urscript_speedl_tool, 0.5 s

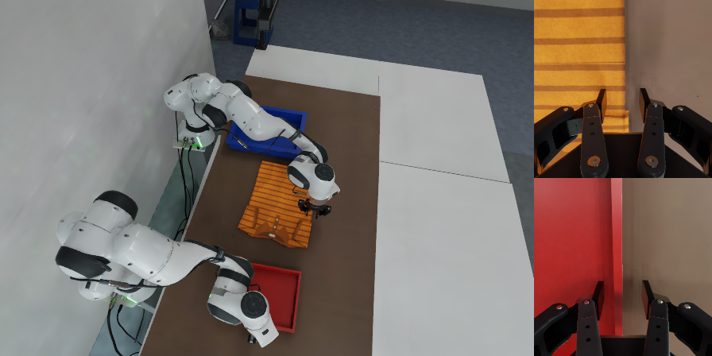R -32 1232 159, 0 100 -1, -18 -1 -98, 43. L 205 1243 602, 0 100 1, 97 0 -26, 40. Camera 1270, 1 84 54, 100 -1 0

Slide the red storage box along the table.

speedl(in_tool([-0.001, -0.001, 0.000, 0.00, -0.01, -0.01]), a=5) # right
rq_move(247) # right
speedl(in_tool([-0.001, -0.001, 0.001, 0.01, 0.01, -0.01]), a=5) # left
rq_move(255) # left
